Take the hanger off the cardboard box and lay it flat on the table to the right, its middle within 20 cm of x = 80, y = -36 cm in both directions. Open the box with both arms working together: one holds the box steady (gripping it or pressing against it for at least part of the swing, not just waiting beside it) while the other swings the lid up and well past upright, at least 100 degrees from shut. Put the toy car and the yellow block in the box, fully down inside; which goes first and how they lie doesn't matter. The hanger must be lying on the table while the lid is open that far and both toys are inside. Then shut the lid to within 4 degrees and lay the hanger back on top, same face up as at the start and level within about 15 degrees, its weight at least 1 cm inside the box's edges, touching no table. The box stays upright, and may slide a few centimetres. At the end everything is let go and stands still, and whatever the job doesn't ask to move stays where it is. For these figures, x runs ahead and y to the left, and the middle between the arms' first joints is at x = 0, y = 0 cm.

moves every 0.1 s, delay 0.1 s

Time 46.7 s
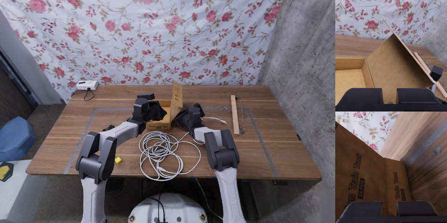C546 R500699430453531583544589491000 L492676417557527578580458456000

L472483489508506503508
L466490487506507505500
L471490490505506504500
L468492491504506506509
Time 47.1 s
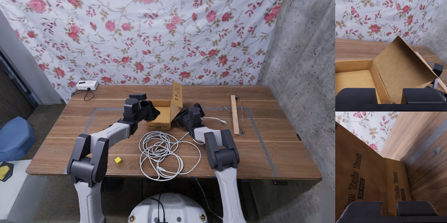C546 R500699430453531583544589491000 L483674415558526577580462453007

L468496489503507508509
L463502486501508510505
L472503486500507508500
L469506486499507508509
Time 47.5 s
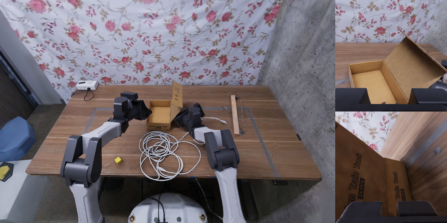C546 R500699430453531583544589491000 L469674416557528577581470450017

L468507485499508509509
L464507484499508511505
L472502486500507508500
L470499488500507508508
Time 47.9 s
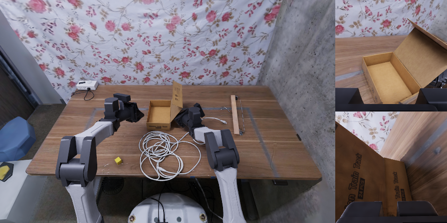C546 R500699430453531583544589491000 L457679414557535574582476449025

L470496489501508509510
L464495490502508510506
L472491493503507508500
L470494493502507508509
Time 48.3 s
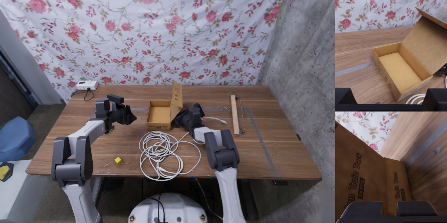C546 R500699430453531582544589491000 L447681413556540572582481446036

L469497492501508509509
L465500493501508510505
L473502494500507508500
L470509493499506508508
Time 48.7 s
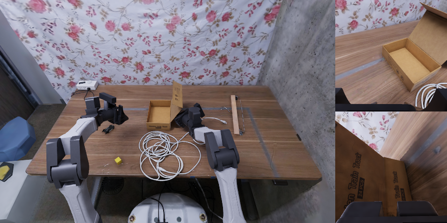C546 R500699430453531582544589491000 L434678412554544572582492443045

L469516492497507508509
L464520493496508509506
L471518493496506507500
L470518492497506507509
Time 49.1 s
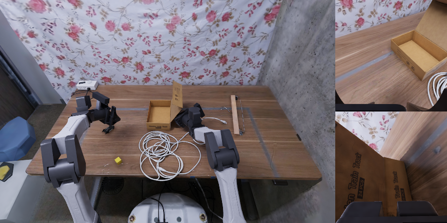C546 R500699430453531582544589491000 L424680412552549570581498441054

L470517491497507507509
L464517494497508508505
L472515495497506506500
L471518493497506506507
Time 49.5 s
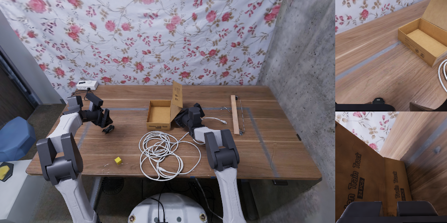C546 R500699430453531582544589491000 L411683411549555568579506439064

L473521492497506506507
L471522494497506506505
L475520494497506505500
L480522495498505503500
